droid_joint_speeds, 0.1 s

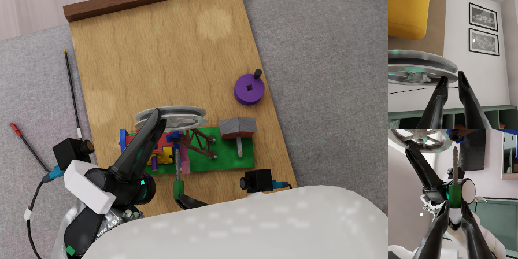R joints 11 -11 38 -27 102 13 17, 182 28 230, 57 75 35, 7 38 -92, 12. L joints -14 18 -20 -44 -132 28 -2, 272 36 324, 70 -68 22, 3 33 94, 10. Camera 163 17 781, 19 -4 -98, -20 -98 0

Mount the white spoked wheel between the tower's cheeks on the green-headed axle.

[0.00, 0.00, 0.00, 0.00, 0.00, 0.00, 0.00, 1.00, 0.04, 0.02, -0.01, 0.02, 0.03, -0.06, 0.04, 1.00]
